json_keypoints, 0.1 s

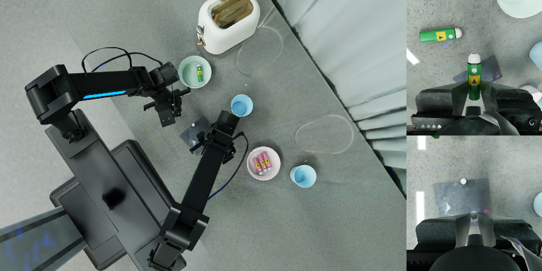R 360 -4 96, -1 25 -97, 100 -2 -2, 10. L 320 125 101, 14 -48 -87, 90 -31 31, 17. Camera 304 -56 1131, 4 5 -100, 82 -58 0
{"right": {"points": [361.3, -34.1, 212.4, 345.1, -3.3, 96.5, 374.9, -3.8, 96.1]}, "left": {"points": [303.6, 182.6, 205.4, 337.2, 119.2, 107.4, 303.5, 130.7, 95.6]}}

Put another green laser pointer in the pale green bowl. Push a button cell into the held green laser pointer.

{"right": {"points": [347.8, -32.5, 244.3, 336.5, 26.5, 140.0, 356.4, 26.6, 139.8]}, "left": {"points": [309.8, 197.3, 205.2, 345.0, 115.7, 123.9, 325.5, 114.0, 119.6]}}
